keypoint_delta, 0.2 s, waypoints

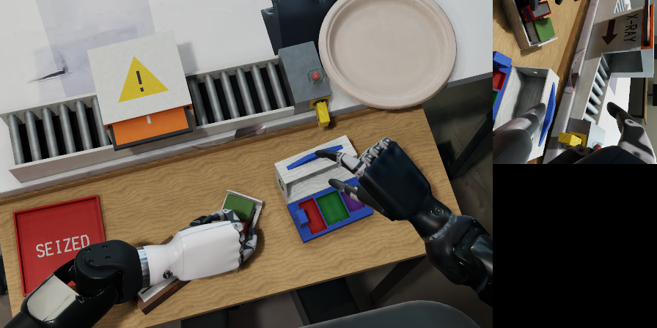R 113 1042 338, -81 47 35, -34 -86 37, 58, tips -17 73 179, -18 148 188, -23 86 125, -40 84 125, -57 84 117. L -27 1119 278, 23 78 58, 96 -10 -25, 68, tips 21 80 170, 21 166 174, 26 105 118, 46 107 114, 62 108 107. Camera 1121, 0 95 32, 100 0 0

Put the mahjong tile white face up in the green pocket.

R500501500498494501502502499t500500500i500500500 L504505502495502502505494506
